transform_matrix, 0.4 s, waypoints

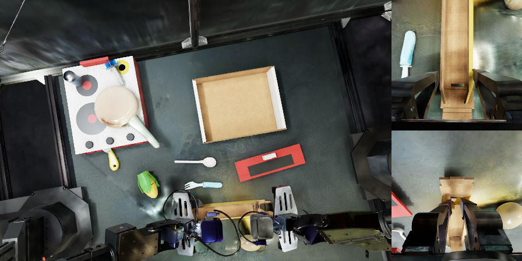R -64 -92 29, 5 41 -91, -99 10 -1, 9. L -45 71 17, -4 -50 -87, -100 9 0, 43. Camera 131 54 767, 7 -2 -100, -19 -98 0
right matrix: -0.089 -0.995 0.047 -0.064 -0.906 0.100 0.412 -0.092 -0.415 -0.006 -0.910 0.029; gripper: 0.009
left matrix: -0.082 -0.996 -0.042 -0.045 -0.863 0.092 -0.498 0.071 0.499 -0.005 -0.866 0.017; gripper: 0.043

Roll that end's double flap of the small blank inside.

right matrix: 0.013 -1.000 0.006 -0.066 -0.924 -0.010 0.382 -0.116 -0.382 -0.010 -0.924 0.061; gripper: 0.000
left matrix: -0.082 -0.996 -0.043 -0.045 -0.862 0.092 -0.499 0.071 0.501 -0.004 -0.866 0.017; gripper: 0.034
